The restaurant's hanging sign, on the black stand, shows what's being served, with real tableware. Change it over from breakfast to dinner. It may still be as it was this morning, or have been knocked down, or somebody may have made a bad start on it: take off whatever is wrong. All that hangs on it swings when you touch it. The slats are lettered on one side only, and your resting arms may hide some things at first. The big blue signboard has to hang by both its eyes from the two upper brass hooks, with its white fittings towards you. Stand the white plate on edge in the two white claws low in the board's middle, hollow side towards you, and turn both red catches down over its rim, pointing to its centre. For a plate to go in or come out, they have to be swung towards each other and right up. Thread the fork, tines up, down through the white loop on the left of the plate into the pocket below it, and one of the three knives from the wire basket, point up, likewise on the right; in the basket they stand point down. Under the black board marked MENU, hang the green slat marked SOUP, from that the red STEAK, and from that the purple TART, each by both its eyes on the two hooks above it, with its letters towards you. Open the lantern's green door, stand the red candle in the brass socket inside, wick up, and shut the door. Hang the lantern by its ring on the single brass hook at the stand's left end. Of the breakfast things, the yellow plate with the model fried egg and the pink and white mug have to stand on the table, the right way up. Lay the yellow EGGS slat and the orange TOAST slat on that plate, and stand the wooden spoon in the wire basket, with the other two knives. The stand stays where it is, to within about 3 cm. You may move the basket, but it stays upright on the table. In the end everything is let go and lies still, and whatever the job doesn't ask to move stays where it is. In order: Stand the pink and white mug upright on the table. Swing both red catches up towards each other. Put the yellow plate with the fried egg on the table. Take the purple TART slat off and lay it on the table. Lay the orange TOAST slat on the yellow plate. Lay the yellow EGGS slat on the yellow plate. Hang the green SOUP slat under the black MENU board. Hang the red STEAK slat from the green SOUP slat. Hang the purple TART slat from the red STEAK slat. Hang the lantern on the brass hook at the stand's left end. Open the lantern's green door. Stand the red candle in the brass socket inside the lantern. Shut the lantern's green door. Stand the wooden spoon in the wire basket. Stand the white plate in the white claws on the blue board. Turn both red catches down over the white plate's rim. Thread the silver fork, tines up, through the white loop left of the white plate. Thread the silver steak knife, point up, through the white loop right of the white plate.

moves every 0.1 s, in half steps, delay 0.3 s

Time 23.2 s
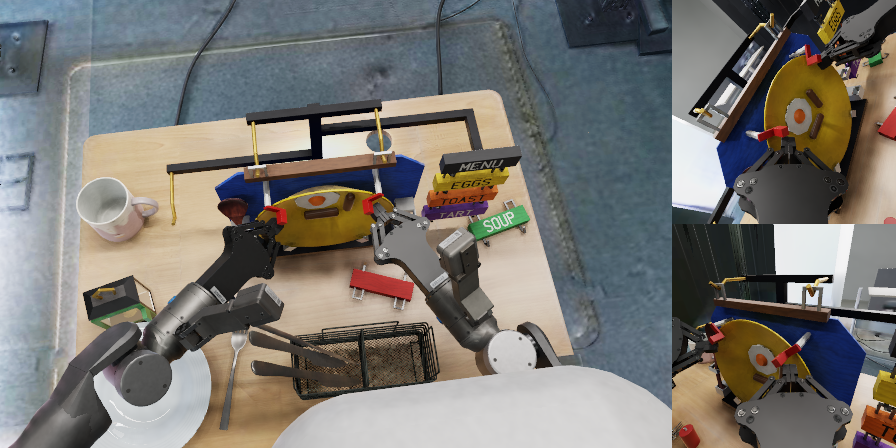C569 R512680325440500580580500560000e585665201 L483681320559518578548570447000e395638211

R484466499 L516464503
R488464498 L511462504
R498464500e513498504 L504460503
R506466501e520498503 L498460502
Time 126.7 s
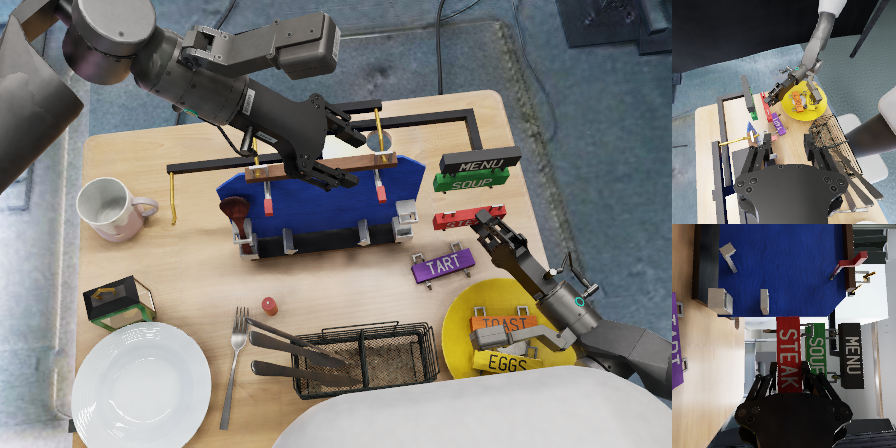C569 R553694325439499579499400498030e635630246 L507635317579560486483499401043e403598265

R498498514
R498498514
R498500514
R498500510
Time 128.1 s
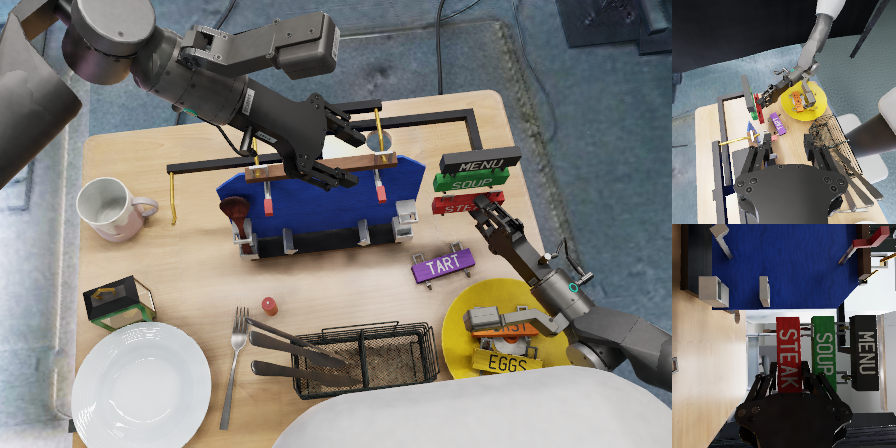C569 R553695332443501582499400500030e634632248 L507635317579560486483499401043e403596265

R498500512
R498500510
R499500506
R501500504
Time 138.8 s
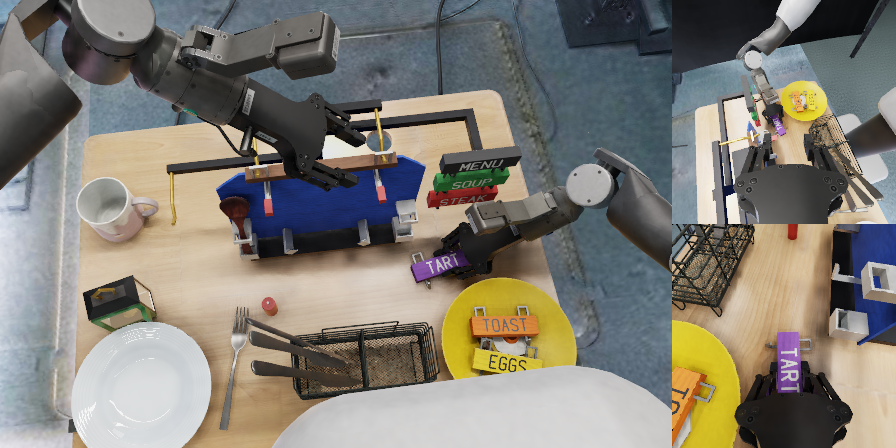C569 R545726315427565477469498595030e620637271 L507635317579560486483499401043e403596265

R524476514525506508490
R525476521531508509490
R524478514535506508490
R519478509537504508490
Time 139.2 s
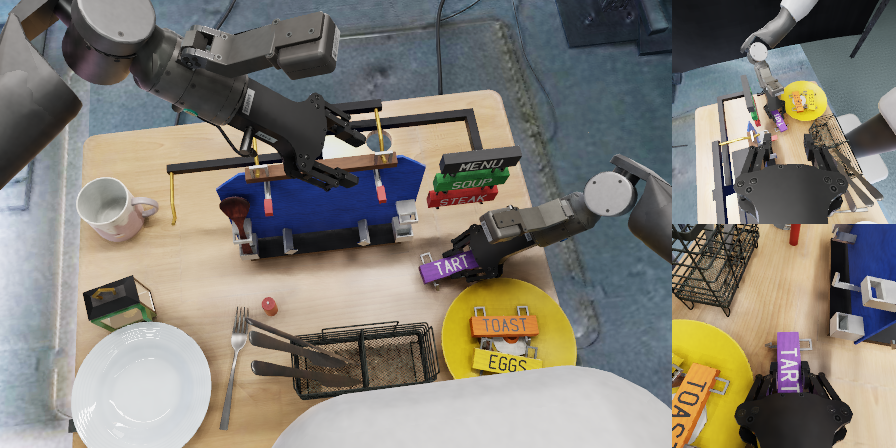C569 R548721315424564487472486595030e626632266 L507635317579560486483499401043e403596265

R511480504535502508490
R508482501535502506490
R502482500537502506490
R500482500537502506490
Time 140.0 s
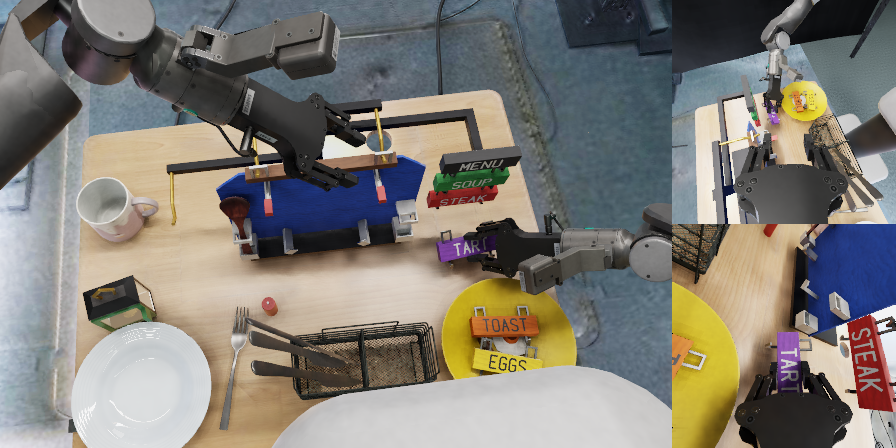C569 R554714320419553525480435574030e636624253 L507635317579560486483499401043e403596265

R498484500535500508490
R498484502535500508490
R497488506535500508490e494526487
R495492505535500510490e490534488
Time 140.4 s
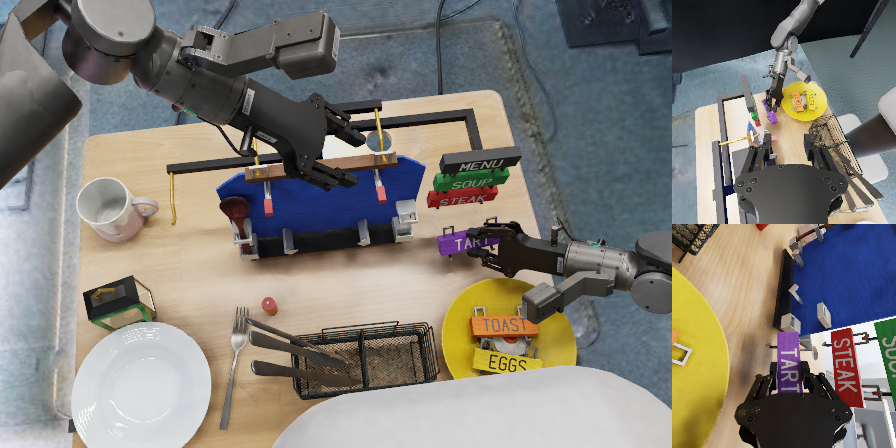C569 R553710321416539538484416552030e636625250 L507635317579560486483499401043e403596265

R493498507537502510490
R491502507537504510490
R489506504532506512490
R487510502531506511490
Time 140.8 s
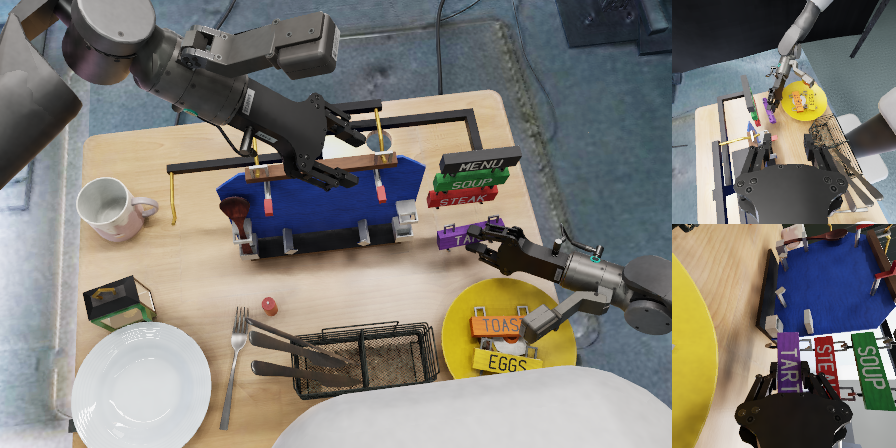C569 R552707322414522547490404527030e634630248 L507635317579560486483499401043e403596265

R489510506523506508490
R490510510517506505490
R497504508510504502490
R497502508
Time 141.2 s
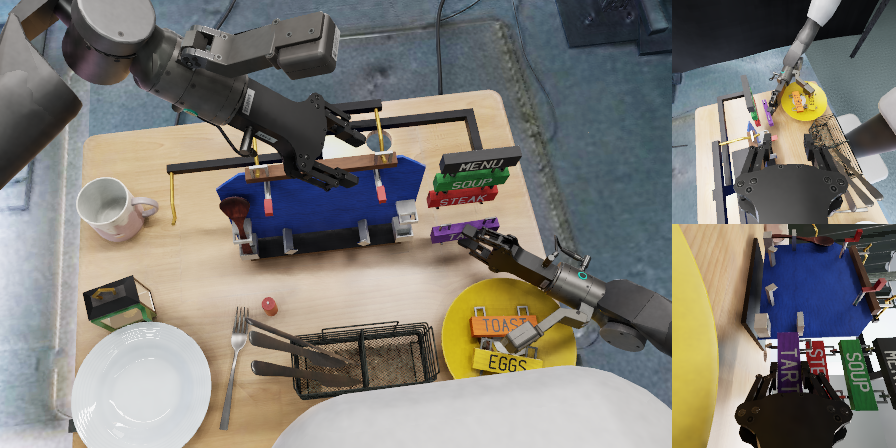C569 R550708323415505553498400506030e631638248 L507635317579560486483499401043e403596265

R500500512
R499498516
R497498516
R497498516
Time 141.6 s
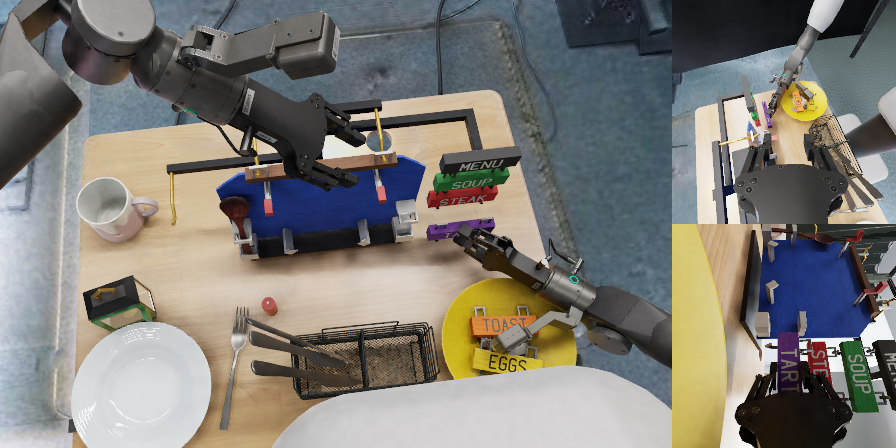C569 R549709325416501555499400501030e628642249 L507635317579560486483499401043e403596265

R498498512
R499498508
R499498504
R499498504
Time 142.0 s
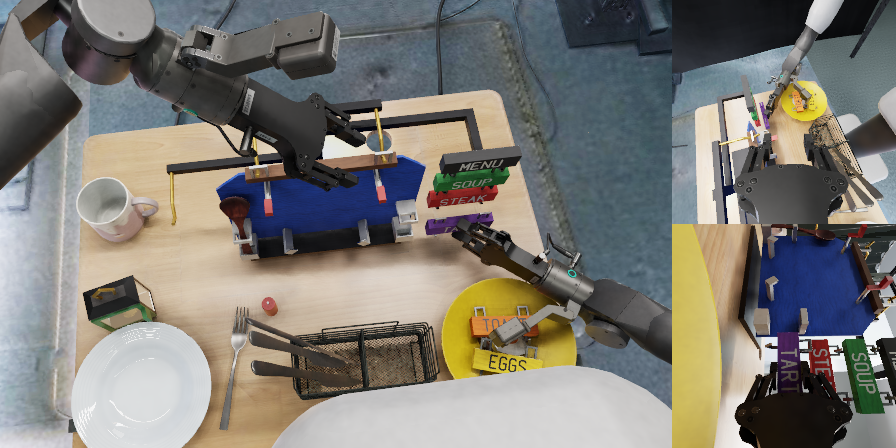C569 R549709327416501555499400501030e627643250 L507635317579560486483499401043e403596265

R499498504
R499498504
hold
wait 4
R499500508
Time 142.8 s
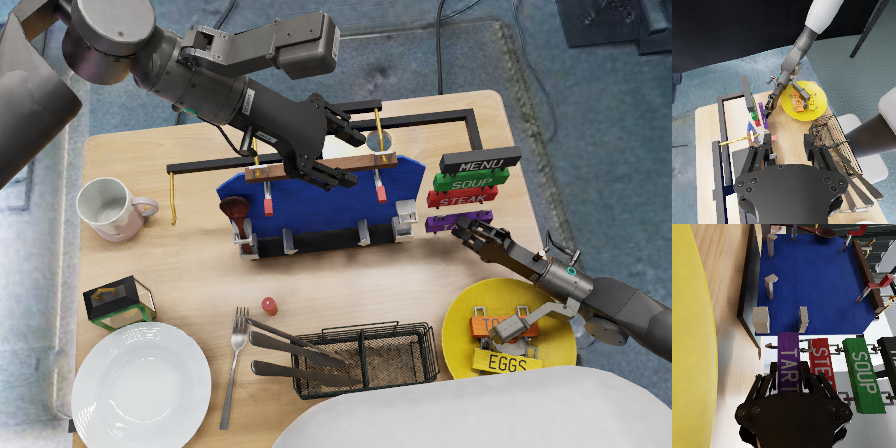C569 R549709328416501555499400501030e627643250 L507635317579560486483499401043e403596265

R497500518
R498498522
R499498520
R499500518
R499500516
R500500512
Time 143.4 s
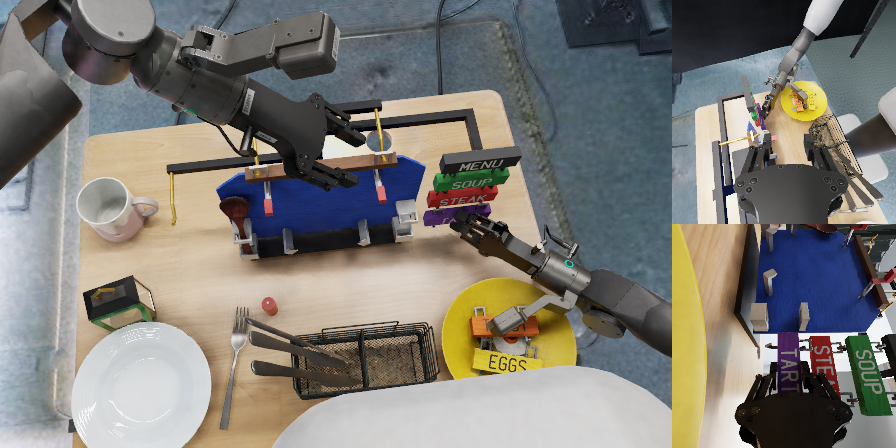C569 R548709331416501554499400501030e626644251 L507635317579560486483499401043e403596265

R500500510
R499500506
hold
R500502502
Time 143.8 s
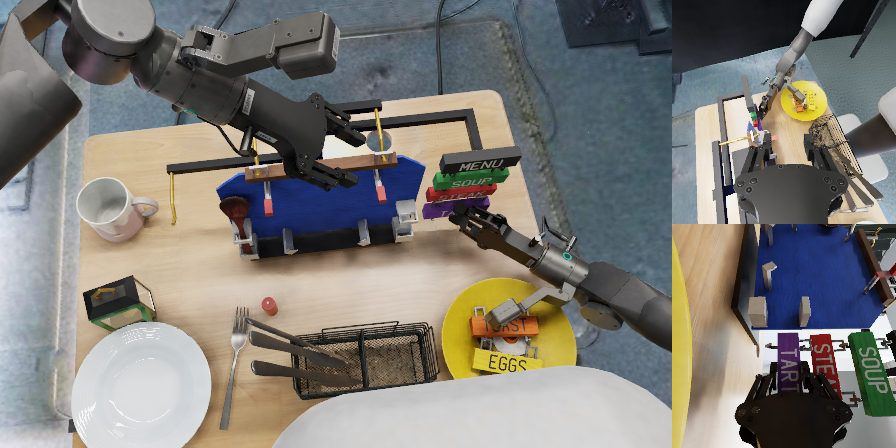C569 R548709334416501555499400501030e625645253 L507635317579560486483499401043e403596265

hold
R500502500
hold
R500504498
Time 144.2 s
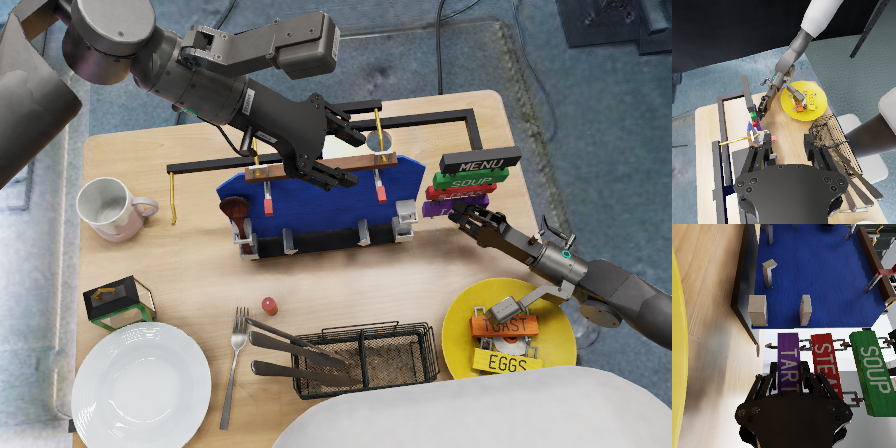C569 R548709335416501555499400501030e624645253 L507635317579560486483499401043e403596265

R498506498
R499508496
R499510496
R501508496
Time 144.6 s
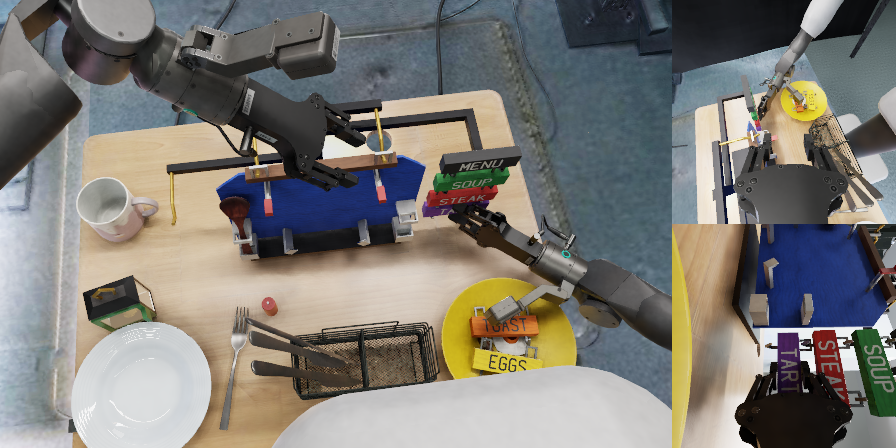C569 R548710335416501555499400501030e624646253 L507635317579560486483499401043e403596265

R499504496
hold
hold
hold
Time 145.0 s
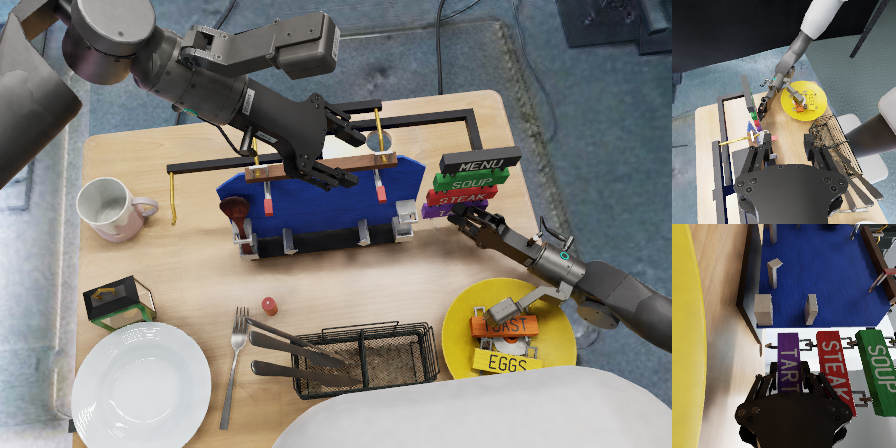C569 R548711335416501555499400501030e623646253 L507635317579560486483499401043e403596265

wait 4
R500500500502502500514
R500500500502502500513
R500500498500500500511
hold
hold
hold
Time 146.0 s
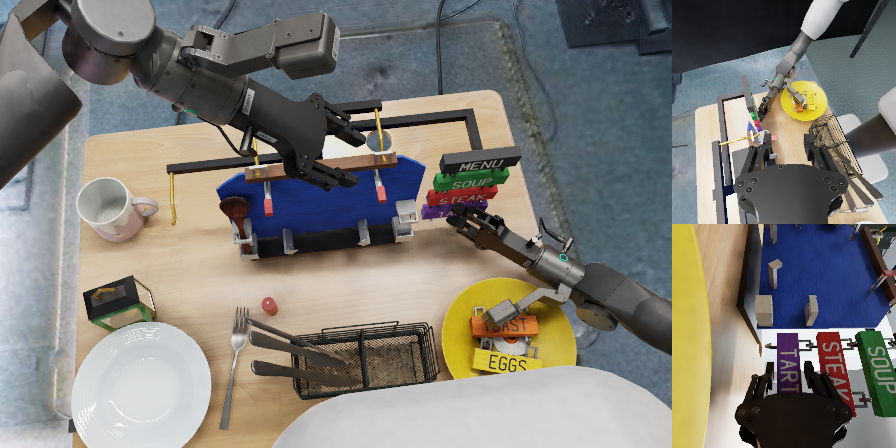C569 R548711334417500555499400500040e623647253 L507635317579560486483499401043e403596265

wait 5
R512500492 L475510502510504504507
R525500484 L453520502517510509507
R527502482 L437526501518512511500
R523502484 L435528503518514511500
R518502487 L443524502515510509500
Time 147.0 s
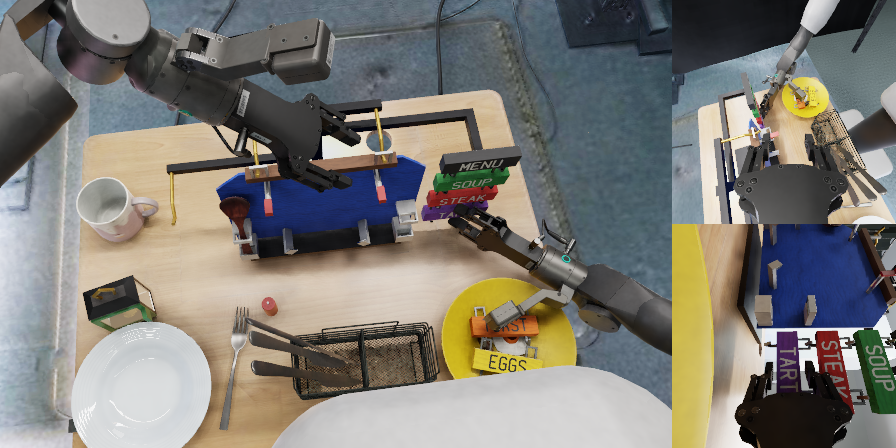C569 R549711333417500555499400500041e624646253 L504636318577562487481503402047e402596264

R516502489 L442524504517510509500
R514502488 L435528503518514511500
R516502489 L437526501516512511500
R509502493 L437528501516512511500e486484475
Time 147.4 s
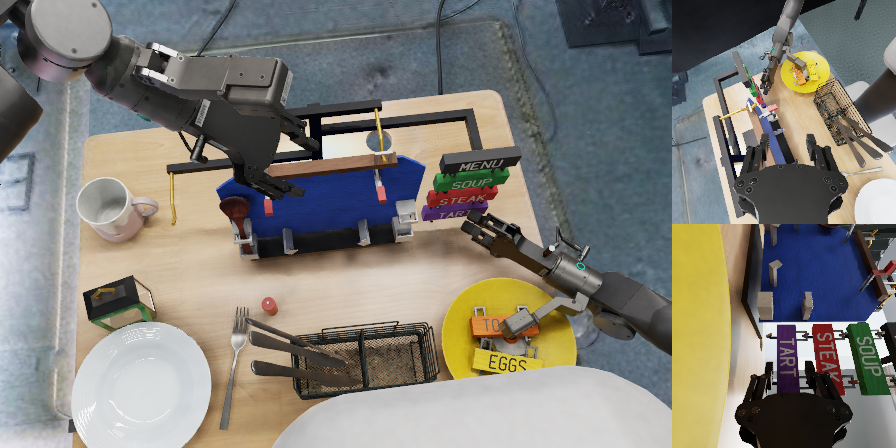C569 R554711330417500555500400500041e626644251 L490642318571570489469516406049e398595259

R503502496 L433530499516514511500e488482476
L433532499516514513500
L436536495512514512500
L439540491510516512500
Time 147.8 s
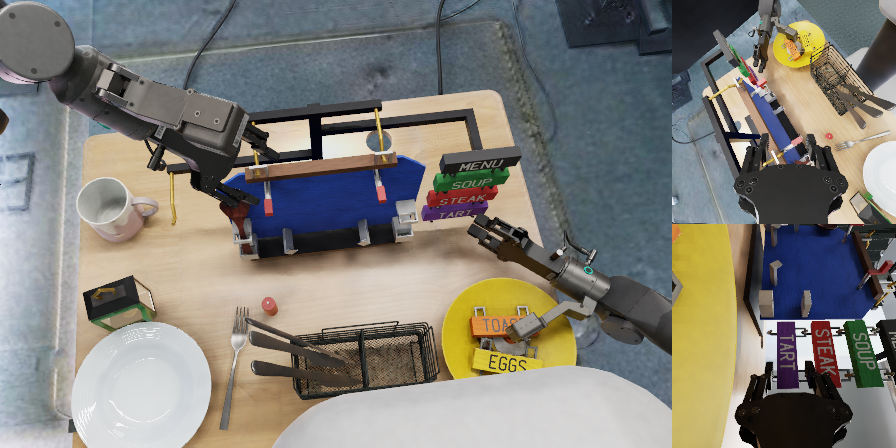C569 R556711329417500555499400500041e626643250 L477648318564577491458525413049e396595255

L437544491510516512500
L461528493505508509500e496484489
L463528490503508509500e499480492
L451536488506516511500
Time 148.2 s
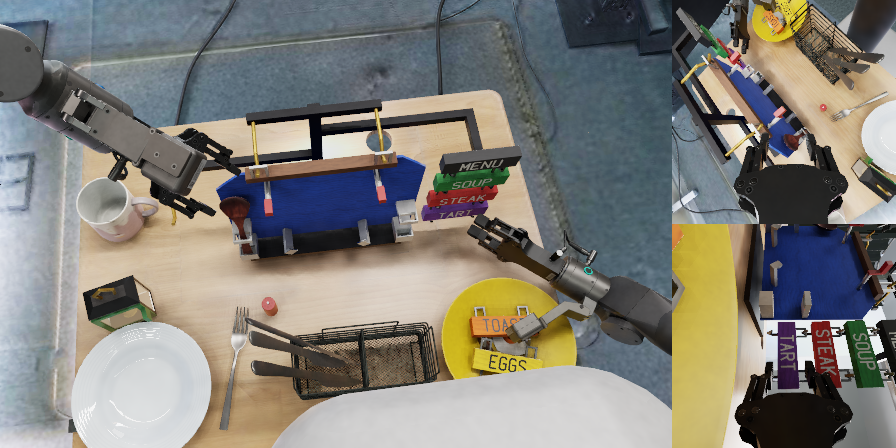C569 R556711329417500555499400500041e626643250 L466655317556582491446528420049e394594251

L442546484506516513500
Re500506490 L462532487503508509500
Re500506490 L462530485501510508500e501484496
L450538481502516513500e502480498
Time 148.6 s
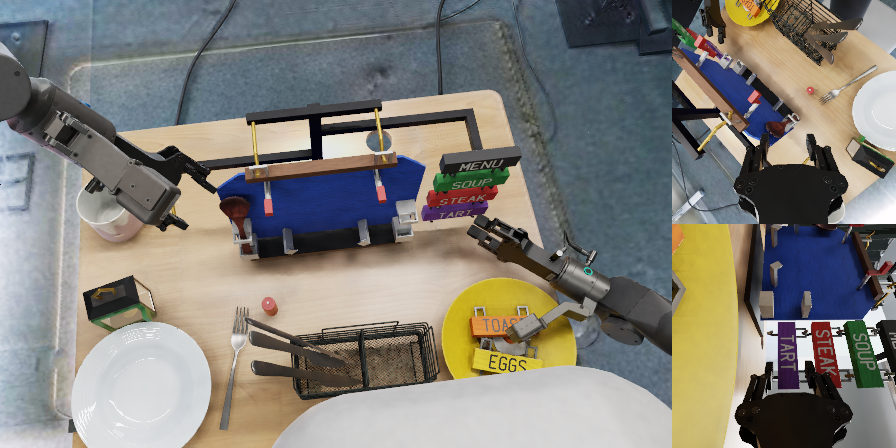C569 R556711329417500555499400500041e626644250 L455663315548587490435527429049e393592249

L438544481501518516500
L462528487500510510500
L462528487501510508500
L448538481500516512500e502486500
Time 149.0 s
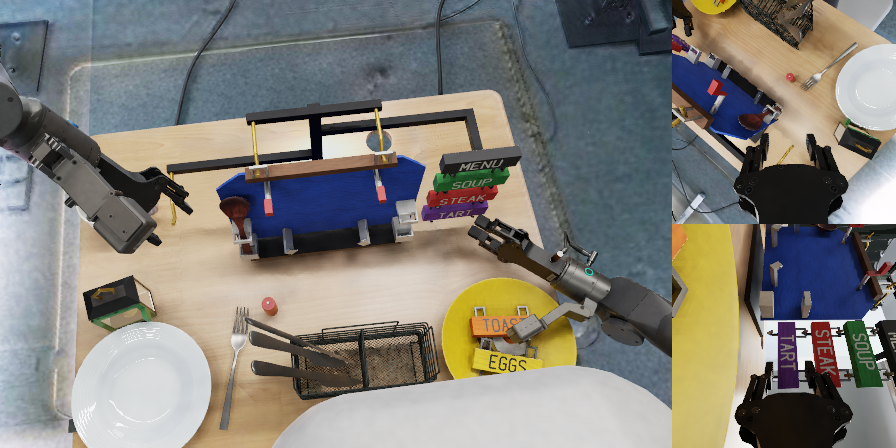C569 R556711329417500555499400500041e626644249 L446670311539591487426522436049e393591248

L441546478500518514500e504484501
L458526487500512510500
L462524485499510508500
L448534483498516512500
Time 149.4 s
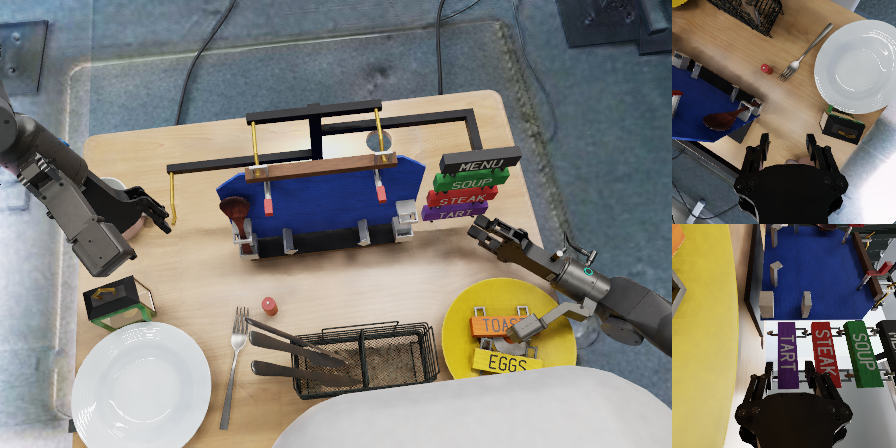C569 R556711329417500555499400500041e626644249 L438676309532594484419517443049e393590248

L445540478498516512500
L466526484499510508500
L472520487497508506500
L468522486497508508500e501498504
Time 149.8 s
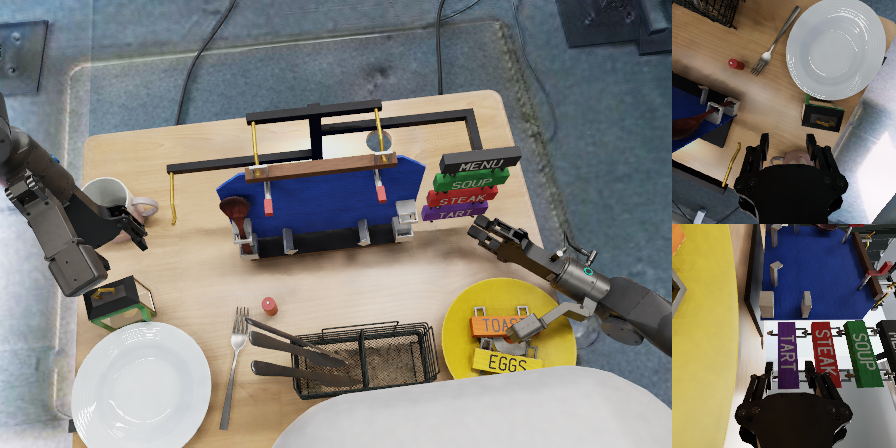C569 R556711329417500555499400500041e626644249 L427683305520596481412509454049e393590248

L470522487497508508500
L475514490499508506500
L481512495499506504500
L485512491
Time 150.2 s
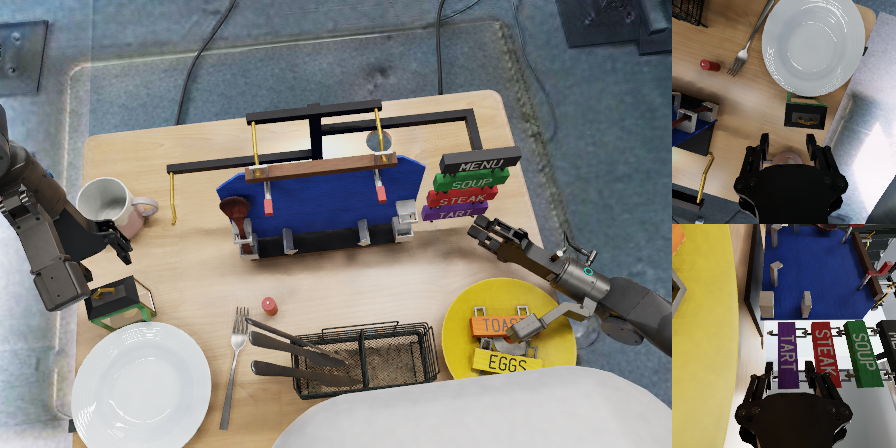C569 R556711329417500555499400500041e626644249 L421687302514596478409504460049e393591248

L487510494498502502500
L489508494500504502500
L489508494499504504500
Re498506489 L491508494
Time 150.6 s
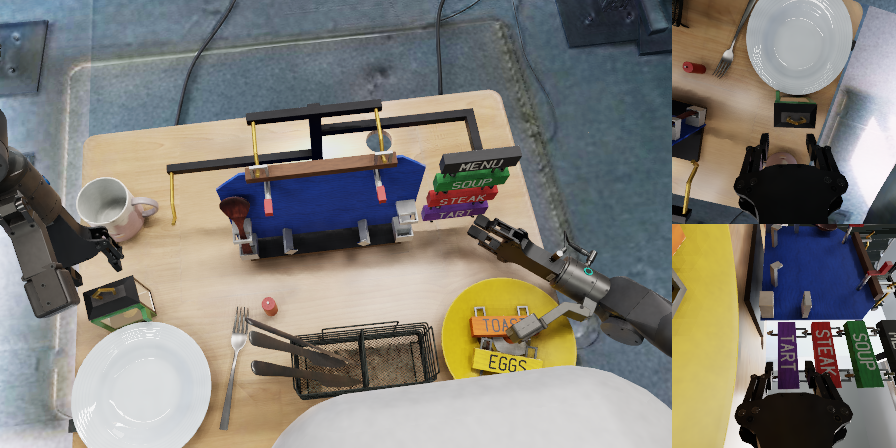C569 R556711329417500555499400500041e626644249 L418689302512597477407502462049e393591248

Re498506489 L489508494498504502500
L493506495
L496504497
hold
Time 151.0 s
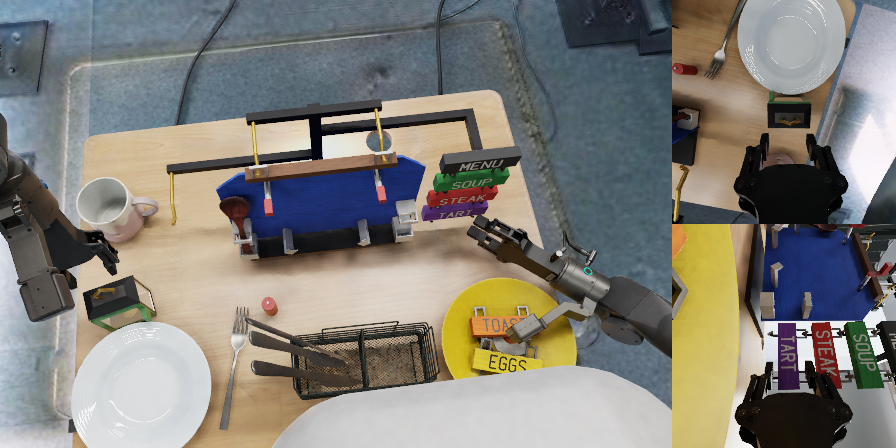C569 R556711329416500555499400500041e626645248 L416690301509597476406501465049e392592248

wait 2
L501514496
L503524494
L504528490
L504528490
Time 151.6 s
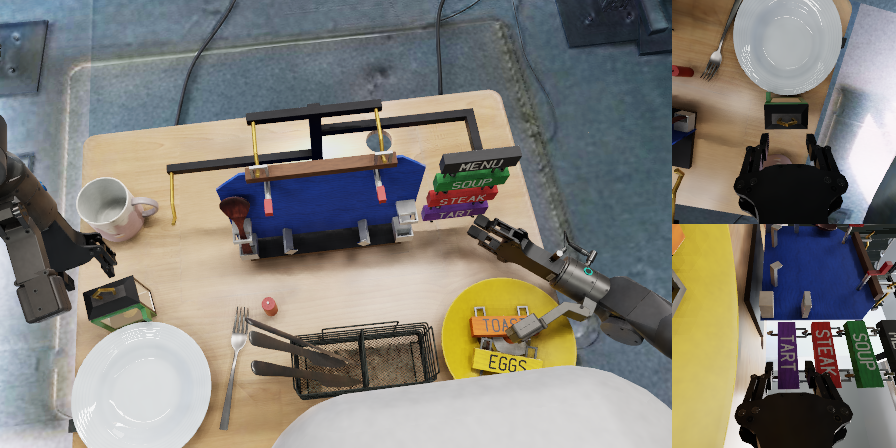C569 R556711329417500555499400500041e626645248 L415692300509597476406500466049e392593248

L503518494
L505514495
L503516496
L503518494
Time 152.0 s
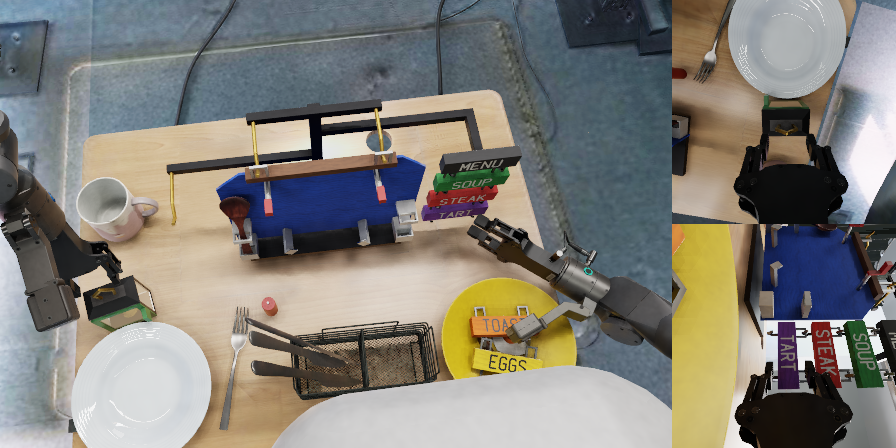C569 R556711329417500555499400500041e626645248 L415696299509597476406500466049e392594249

L503512496
L502510498
L502512498
L503514496
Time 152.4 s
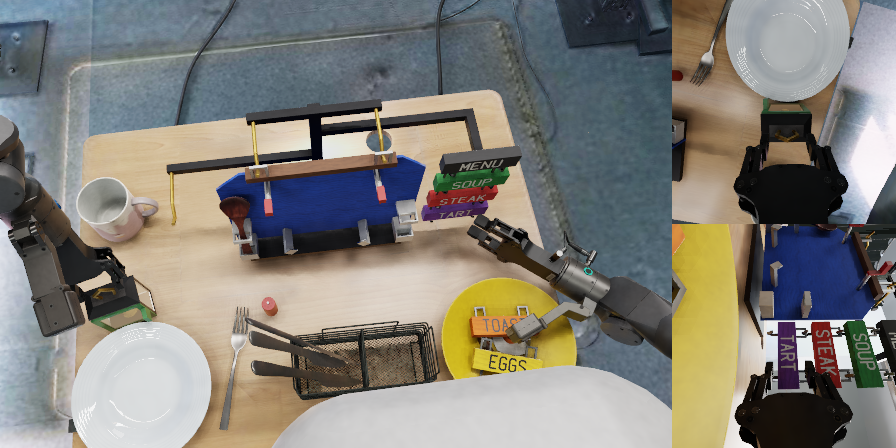C569 R556711329417500555499400500041e626645248 L415700298509597476406500466049e392596249

L502510498
L502504500500500500460
L500500500500500500460
L500500500500500500463
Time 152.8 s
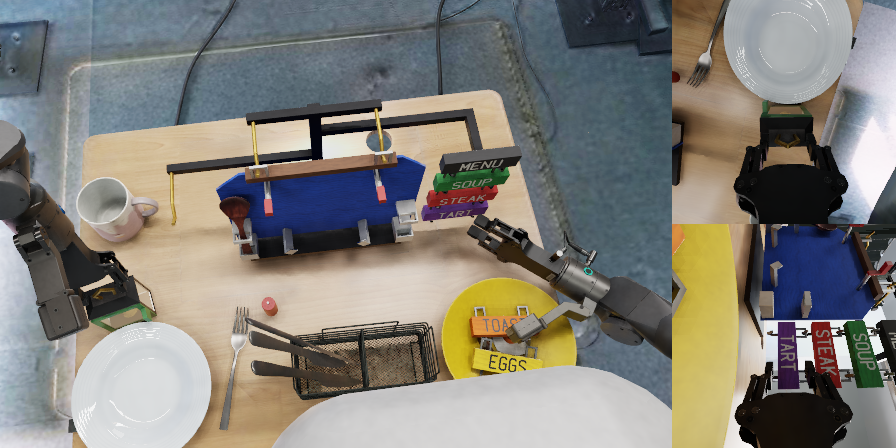C569 R556711329417500555499400500041e626645248 L416702297509597476406500466049e392597249

L500500502500498500468
L500500502500498500468
L500500500500500500468
hold
